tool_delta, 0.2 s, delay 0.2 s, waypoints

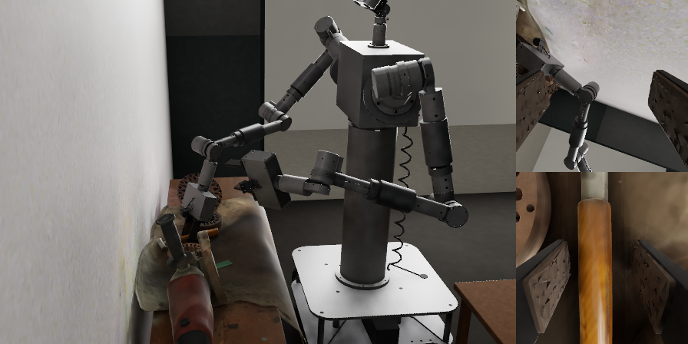R -231 870 1768, -30 94 -17, -48 1 88, 42. L -61 555 1498, -70 14 70, -31 -94 -13, 67. Camera 888, 0 34 94, 100 0 0

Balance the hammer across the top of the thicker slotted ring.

R500500500501500498491 L499496502502501500499
